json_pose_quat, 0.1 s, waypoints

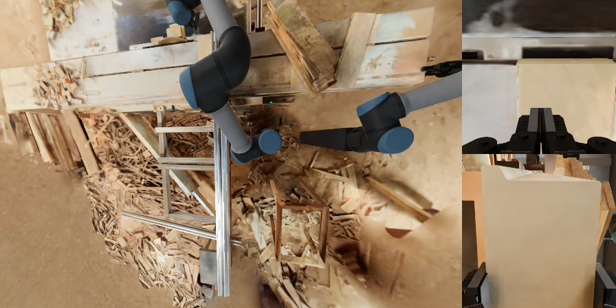R 361 -524 -30, 0 100 0, 0 0 100, 57. L 634 680 134, 0 0 -100, 0 -100 0, 1. Camera 31 325 955, -13 18 -97, -1 -98 -18
{"right": {"position": [0.361, -0.524, -0.030], "rotation": [0.002, 0.001, -0.706, -0.708], "gripper": 0.057}, "left": {"position": [0.634, 0.680, 0.134], "rotation": [0.002, 1.000, -0.001, -0.001], "gripper": 0.001}}

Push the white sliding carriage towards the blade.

{"right": {"position": [0.361, -0.488, -0.030], "gripper": 0.017}, "left": {"position": [0.634, 0.679, 0.134], "rotation": [0.001, 1.000, -0.002, -0.001], "gripper": 0.000}}
